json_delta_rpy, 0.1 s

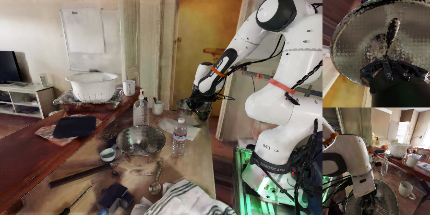R 387 -365 84, 16 -21 -96, 80 60 1, 8. Camera 214 636 505, 35 -86 -38, -92 -39 4

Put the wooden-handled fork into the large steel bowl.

{"arm": {"position": {"x": -0.4, "y": 0.2, "z": 0.1}, "grip": 0.00}}
